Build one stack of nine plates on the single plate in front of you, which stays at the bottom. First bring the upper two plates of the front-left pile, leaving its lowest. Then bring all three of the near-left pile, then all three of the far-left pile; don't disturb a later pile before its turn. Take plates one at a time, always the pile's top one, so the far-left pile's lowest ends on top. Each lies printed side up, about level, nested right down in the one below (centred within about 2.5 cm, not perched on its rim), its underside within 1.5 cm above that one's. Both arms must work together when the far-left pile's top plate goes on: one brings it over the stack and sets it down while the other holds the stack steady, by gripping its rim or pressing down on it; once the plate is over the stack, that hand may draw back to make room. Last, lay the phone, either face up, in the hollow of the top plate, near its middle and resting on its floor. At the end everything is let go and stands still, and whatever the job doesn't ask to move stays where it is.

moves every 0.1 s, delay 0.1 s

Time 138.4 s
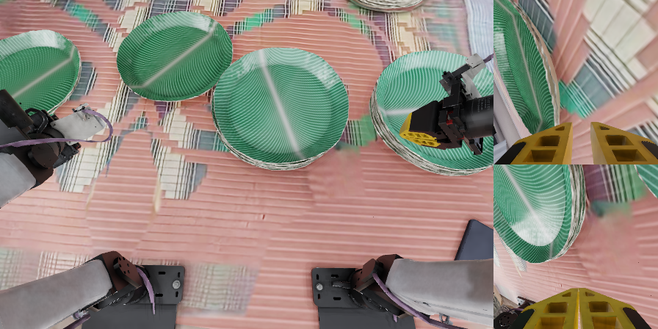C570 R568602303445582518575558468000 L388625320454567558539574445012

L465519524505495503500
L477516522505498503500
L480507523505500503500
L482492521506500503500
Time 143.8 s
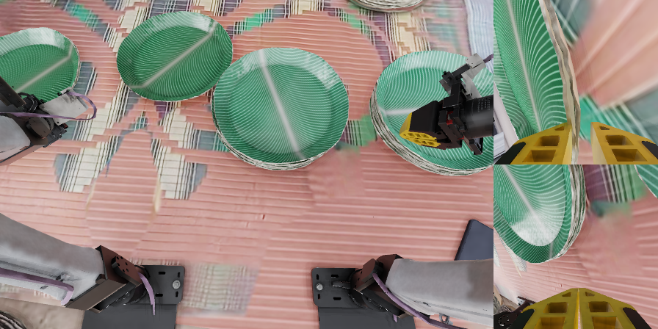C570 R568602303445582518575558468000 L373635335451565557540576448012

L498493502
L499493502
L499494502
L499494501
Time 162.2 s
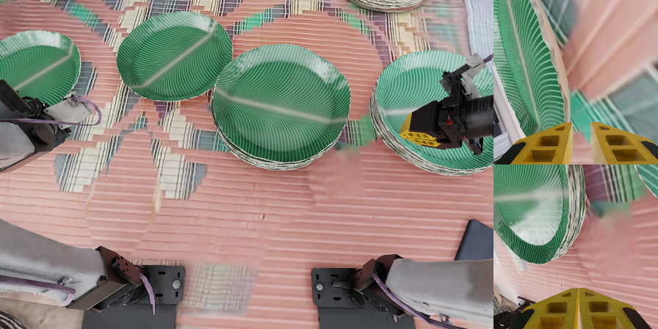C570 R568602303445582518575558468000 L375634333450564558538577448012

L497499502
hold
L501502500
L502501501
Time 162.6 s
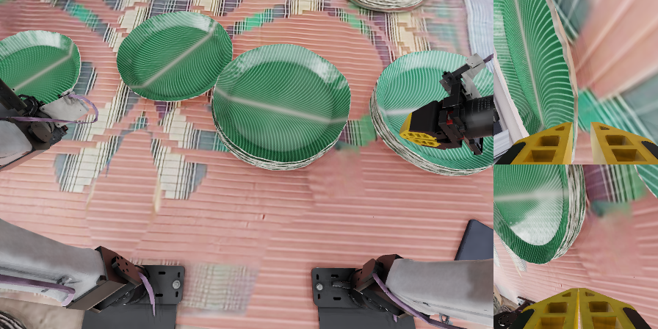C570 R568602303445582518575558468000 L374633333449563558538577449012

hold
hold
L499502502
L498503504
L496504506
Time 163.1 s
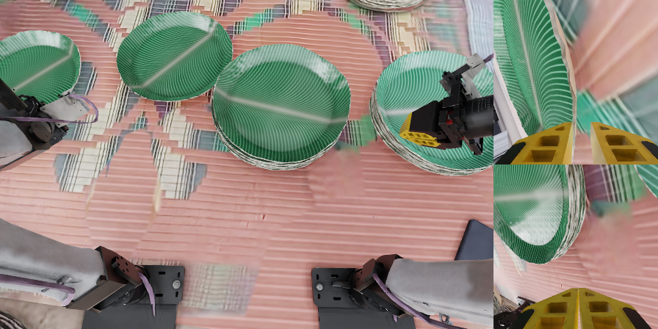C570 R568602303445582518575558468000 L374634333450564558539577449012

L495504507
L495502507
L496502506
L497501503
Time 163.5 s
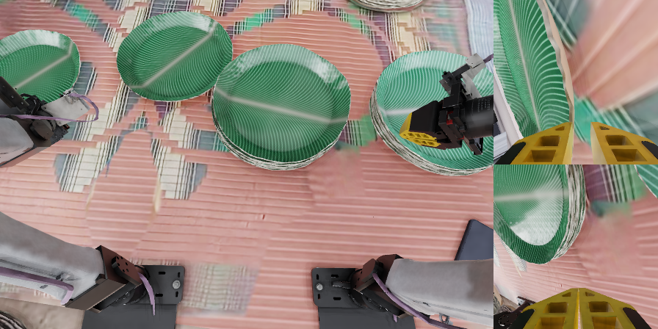C570 R568602303445582518575558468000 L373635336450564559539577449012

L498501501
L499501500500500500495
L500501500500500500495
L499501500500500500495
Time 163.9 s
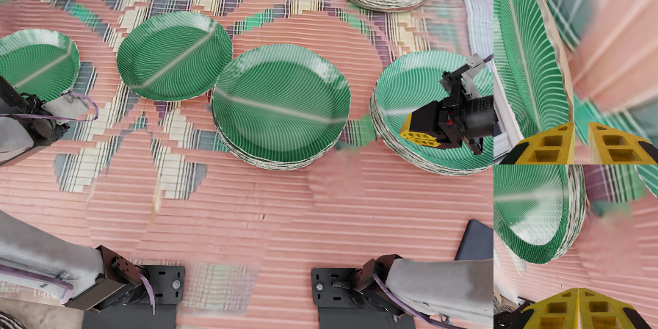C570 R568602303445582518575558468000 L372636336450564559539577449005

hold
hold
hold
hold
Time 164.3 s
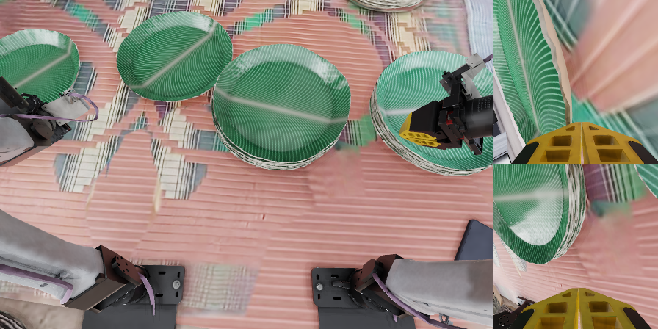C570 R568602303445582518575558468000 L372636336450563559539577450000

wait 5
L500495499
L500490500
L500490500
L501492499
L502493498
L502493498
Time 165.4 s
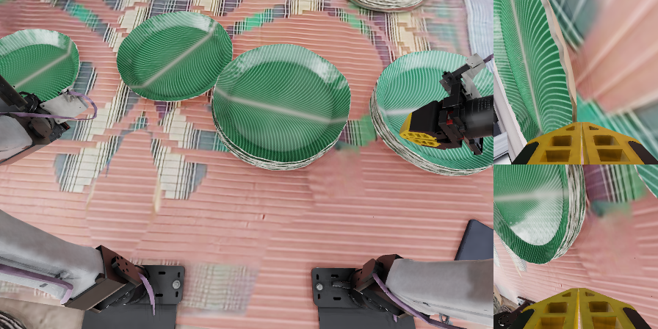C570 R568602303445582518575558468000 L372635336450564559539577450000

L502493498
L502493498
L501492498
L501494499
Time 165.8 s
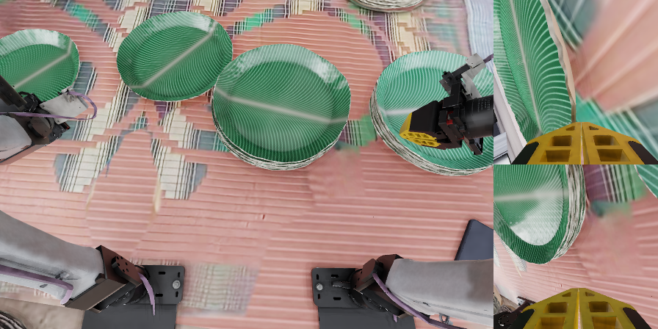C570 R568602303445582518575558468000 L372633336450563559539577450000

L501497499
L501502499
L501503499
L501502499
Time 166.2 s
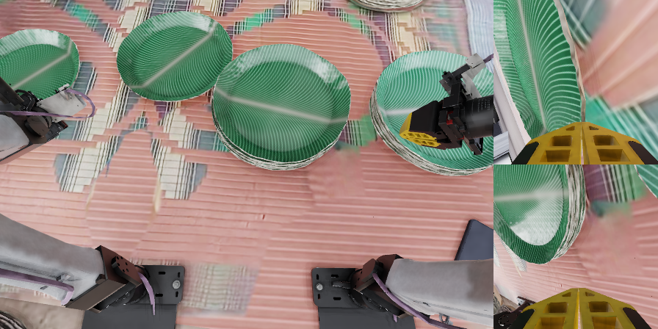C570 R568602303445582518575558468000 L372633336450563559539577450000

L501502499
L501502499
L501502499
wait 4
L502501497
L504500495
L504499495500500500521
L502495498501500501521
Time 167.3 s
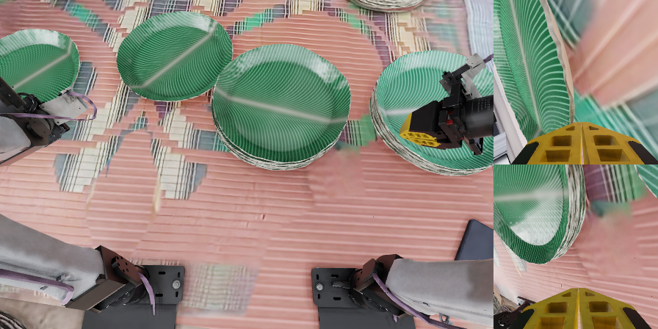C570 R568602303445582518575558468000 L373635334451565558540576449015

L500494501501500501513
L500495501
L500496501
L500496501
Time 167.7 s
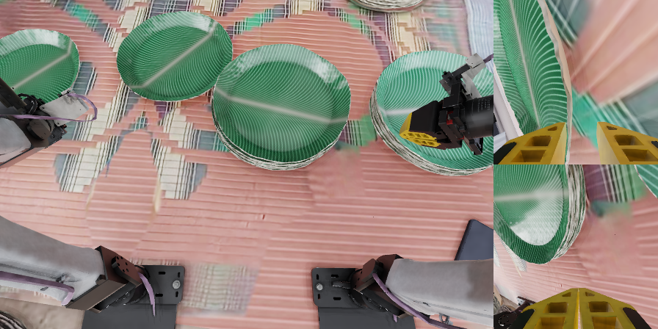C570 R568602303445582518575558468000 L373634334450564558539576449021

L500496501
L500498501
hold
hold
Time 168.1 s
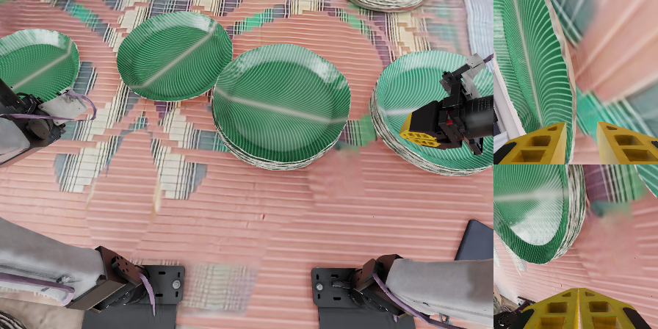C570 R568602303445582518575558468000 L373633334450564559539577449021

hold
L496501504
L493503508
L492505510
L492507511
L493512508
L494513507
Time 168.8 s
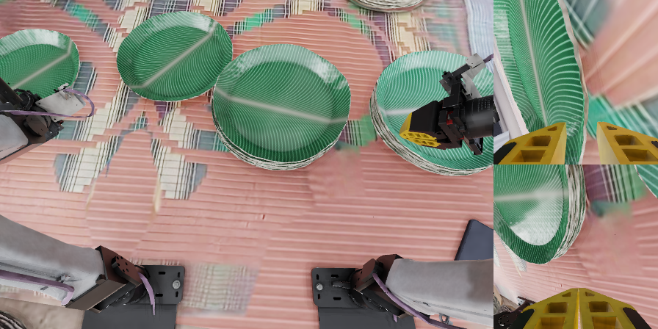C570 R568602303445582518575558468000 L372633336450563559539577450021

L495510507
L495507506
L496505505
L496505505
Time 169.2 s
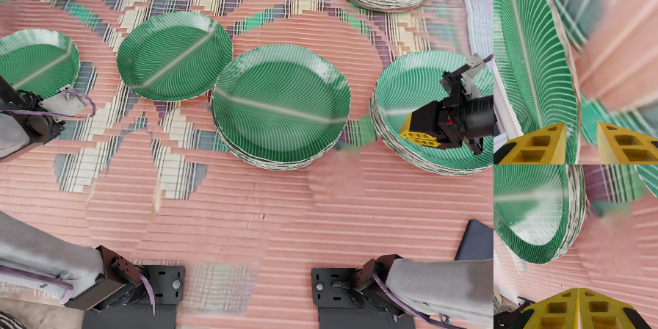C570 R568602303445582518575558468000 L372634337450564558539577449021

L496505505
L496505505
L496504504
L497502503
L498499502
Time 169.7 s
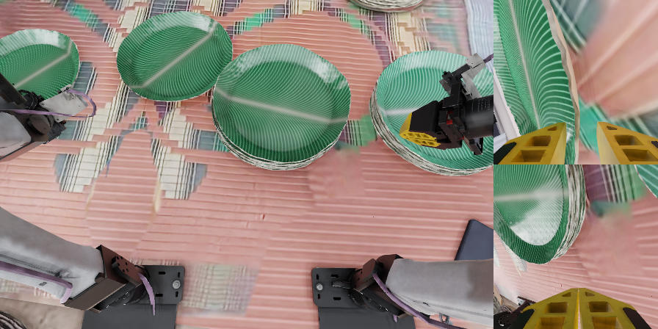C570 R568602303445582518575558468000 L371636338450564558539576449021

hold
hold
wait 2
L500500499500500500495
L500500499500500500495
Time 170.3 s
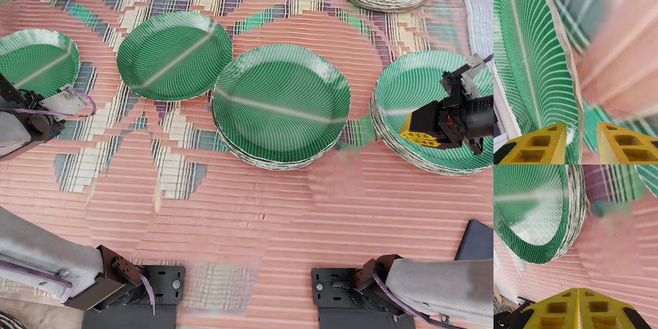C570 R568602303445582518575558468000 L371635338450564559539577449020

L500500499500500500493
L500501499500500500493
L500501499500500500494
L500501499500500500495
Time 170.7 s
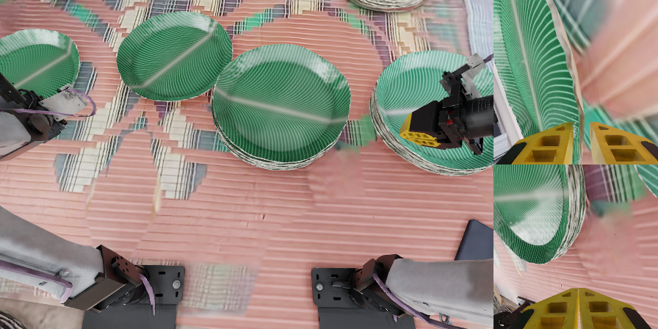C570 R568602303445582518575558468000 L371635338450564559539577449009

L500501499500500500495
L500501499500500500495
L501502499
L501502499
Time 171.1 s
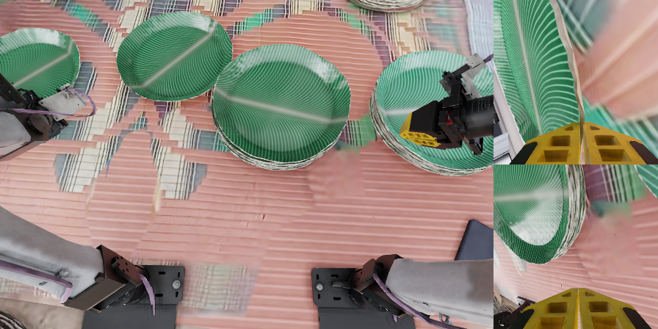C570 R568602303445582518575558468000 L370635338450563559538577450001

L501502498
L501502499
L501502499499500499506
L501502499
L501502499
L501502499
L501497499
L501492499
L501492499
L501492499
L501493499
L501493499
L501493499
L501493499
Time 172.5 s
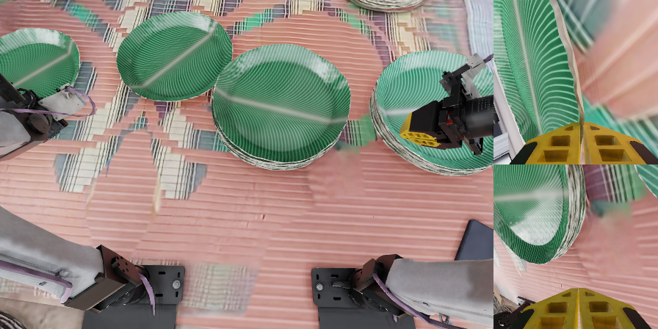C570 R568602303445582518575558468000 L370635338450564559539577449001

L501493499
L500495500
L500496501
L499497501
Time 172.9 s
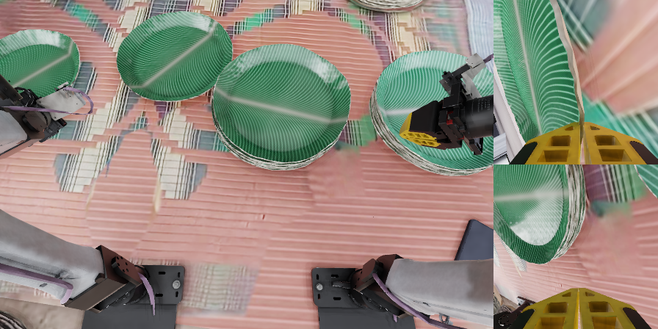C570 R568602303445582518575558468000 L371634338451565558539576448001

L499497501
L499497501
L499497501
L499497501
L499497501
L499498501
L499498502
L499498502
L499498502
R507500490500501496514 L500487501
R515500480500503493509 L500476501
R526501463500506487519 L504459501502501501500
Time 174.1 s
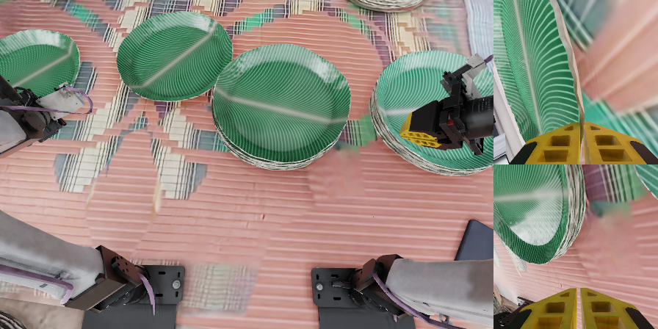C570 R570602302447582520576557467010 L371632337451565558540576448002

R534501450500507482511 L506447501
R543502437500508477527 L529451495501507500500
R549503429499508474520 L551461488499512499500
R552505423498508473530 L575483481496517498500
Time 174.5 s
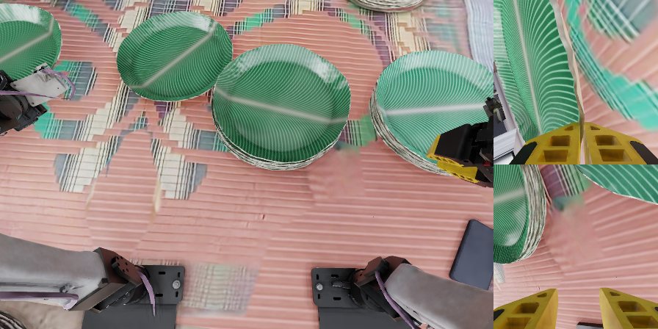C570 R583601285468590529580542457040 L374612336450559563535580452002

R552506421496506472520 L591503476494521497500
R552506421496505472530 L595515474493522496500
R553506423496504472520 L592515473494522497500
R552518434496502473524 L589510474495521498500
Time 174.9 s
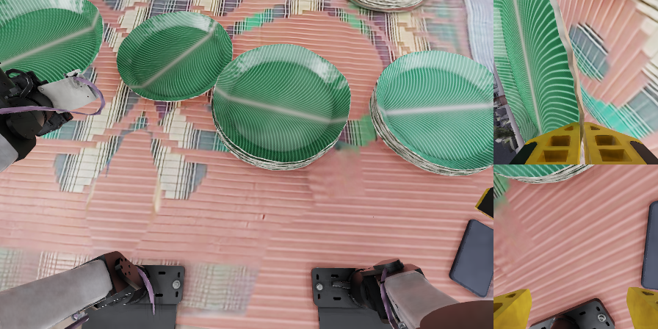C570 R601601259499595531578520441078 L404609329466561572524579444002

R551530445496500475515 L588507474496521498500
R539544471497496481509 L587507473496520498500
R533549490497494485500 L584510471495518498500
R526542503498494490500 L582512470494516499500
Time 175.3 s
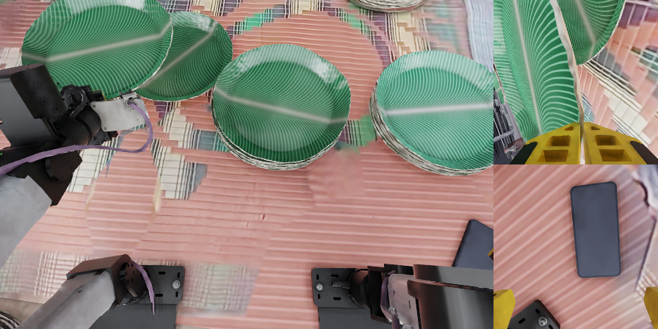C570 R611615246515595529579506439093 L440605321492559580505580441002

R524533505499496492500 L579513470493514499500
R521517503499498492500 L577513470493513500500
R516509501499500494500 L573513470494512501500
R510504500499500496500 L572509472496511501500
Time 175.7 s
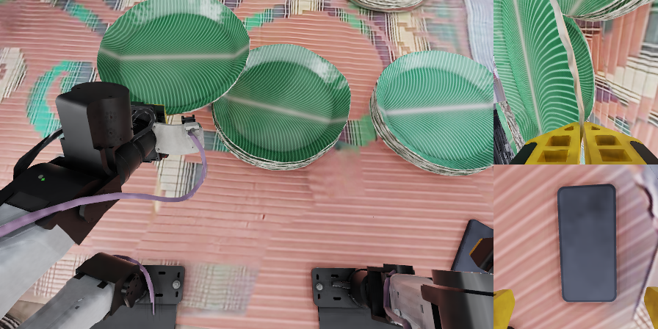C570 R615621247519594529581502441093 L467606313511562578491578438002

R506503500 L571503476498510501500
R504504500 L566503483499508501500
R503504500 L561504487501507500500
R502504500 L549510491501505499500
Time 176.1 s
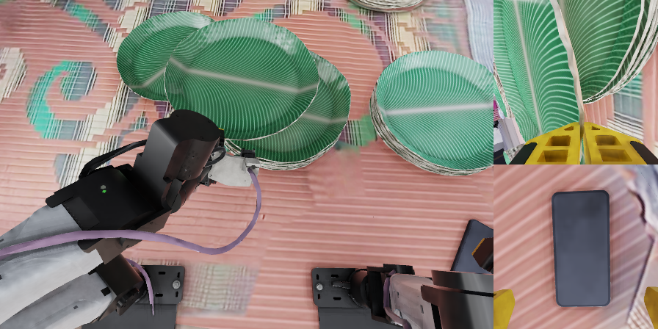C570 R616621247520594529581501441093 L492608303525566571477575439002

R501503500 L542514495502503498500
L532511499503501497500
L527508502504500497500
L517502503504499497500
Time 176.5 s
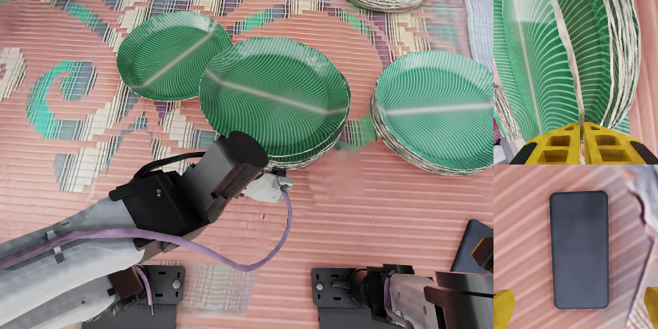C570 R616622247520594528581500441093 L502613300529567569472575439002

L510500505503498497500
L505499505503497498500
L503500504502497499500
L502501503502497499500
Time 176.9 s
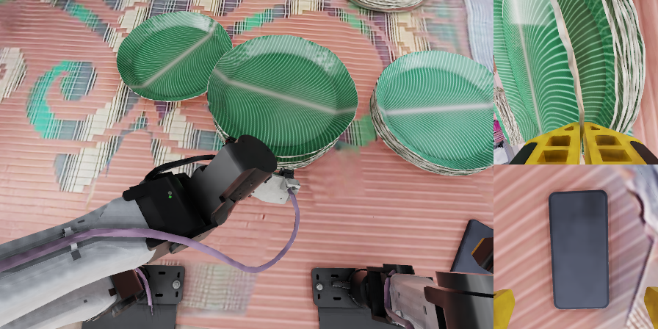C570 R616622247520594528580501441093 L505613300530565570474576441002

L502502503502497500500
L502502502
L501501502
hold
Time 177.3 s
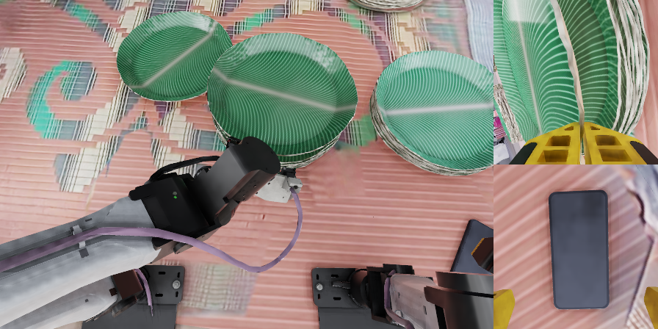C570 R616622247520594528580501441093 L505613301528564572475577441002

hold
hold
hold
hold
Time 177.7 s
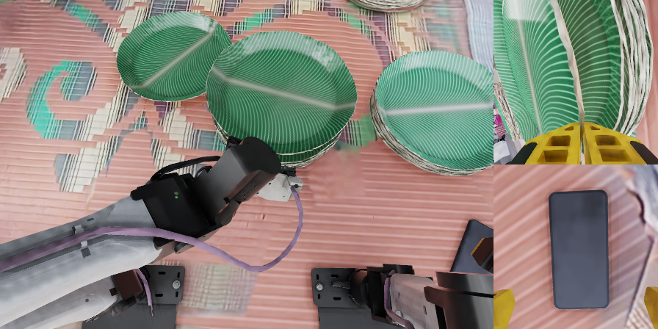C570 R616622247520594528580501441093 L505613301528563572476577442002

hold
L500509500
L500517500499501499500
L500524499
L499530497
L500525497
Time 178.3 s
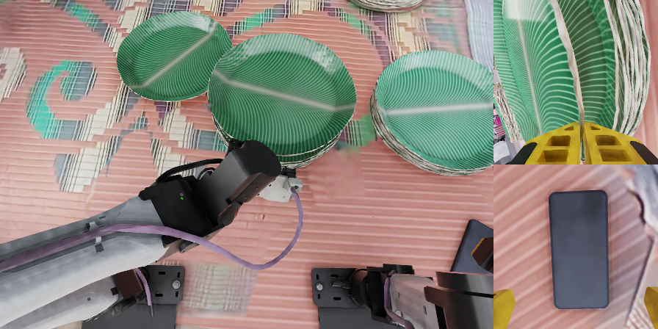C570 R616622247520594528580501441093 L505618301528564572475577441002

L501519498
L501511498
L501507498
L500506497499502500514
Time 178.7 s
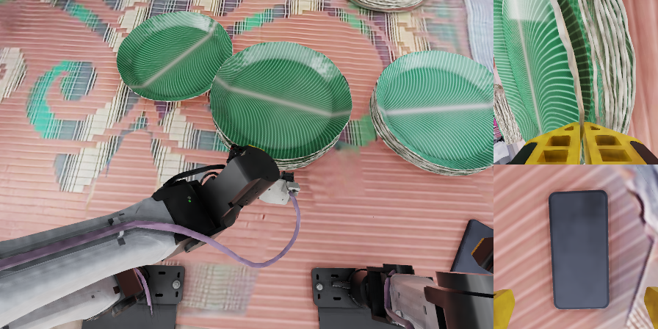C570 R616622247520594528580501441093 L506621301529563572476578442002

L498507496499502501511
L498508495498502501507
L497509495498502502500
L497508495498502502500
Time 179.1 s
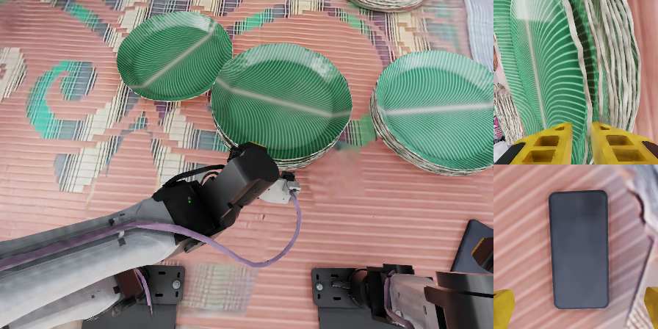C570 R616622247520594528580501441093 L506622301530562572477578442013

L498506497
L495501488
L491496480
R503510504 L483479475500498500500
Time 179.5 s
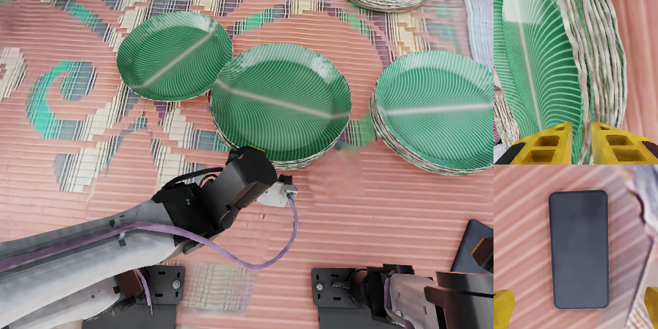C570 R616622247520594528581501441093 L505622297531564571474577442013

R507520509 L476462474500494500500
R511531513 L458454483500482501500
R516534513 L443454490499473503500
R517529508500502496500 L430460496498466504500
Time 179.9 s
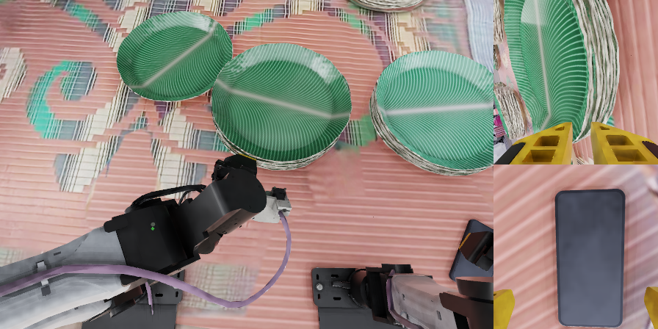C570 R616632251515595529582505443093 L497607292525561575485579440013

R516523504500503494500 L423466496498463506500
R514515500500503494500 L421470496497463506500
R512510499500502495500 L422470497498463506500
R510507499500501496500 L429471497499466505500
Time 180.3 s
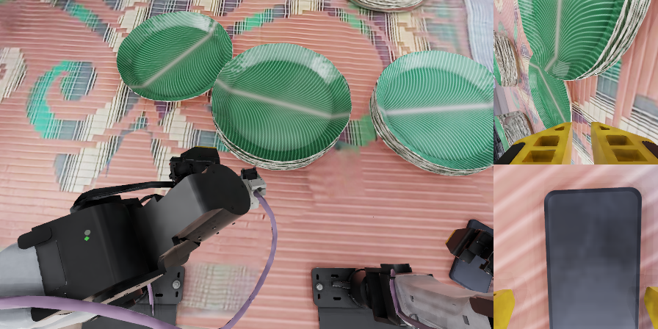C570 R618638252517594529581503442093 L480599292502564577502577436013

R508506499499501497500 L438473496500471504500
R506505499 L450478495501477504500
R505504499 L459481495501482504500
R503503499 L472485496501488503500
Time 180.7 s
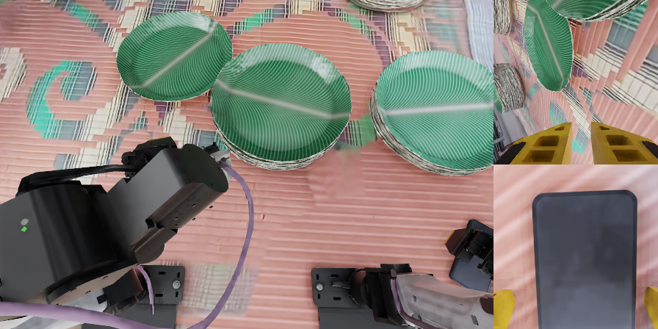C570 R619640252519594529581502441093 L466593292482565574516576437013

R502502499 L480488498502492502500
R502501499 L486490498502494502500
R503500499 L489490499503496502500
R502500499 L490490500503496502500
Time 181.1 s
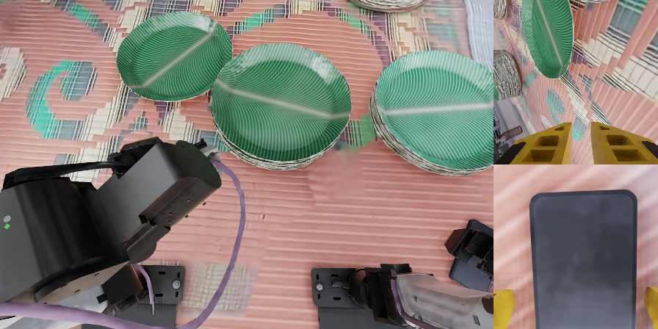C570 R619640252519594529581501441093 L464593291480566573517575437013

R502500499 L491489500503497502500
L492490500503497501500
L494493500502498500500
L496497500
